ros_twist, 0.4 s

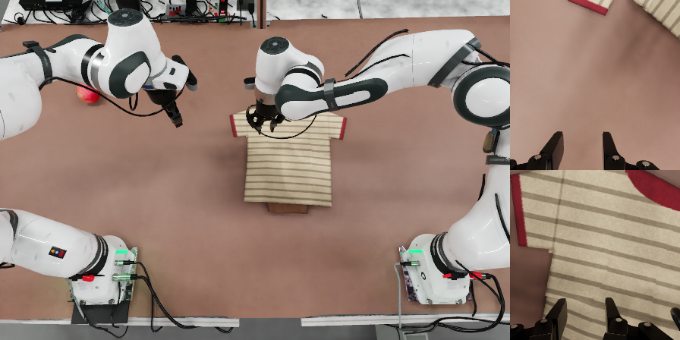R 414 1 98, -11 5 -99, 22 -97 -7, 40. L 388 280 221, -7 -2 -100, -84 -53 7, 39. Camera -94 19 1036, 36 2 -93, 0 -100 -2

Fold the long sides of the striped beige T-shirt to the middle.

right_twist: {linear: {x: -0.034, y: 0.090, z: -0.007}, angular: {x: -0.10, y: -0.10, z: -0.32}}
right_gripper: {position: 0.040}
left_twist: {linear: {x: -0.135, y: 0.129, z: 0.057}, angular: {x: 0.09, y: -0.09, z: 0.29}}
left_gripper: {position: 0.040}
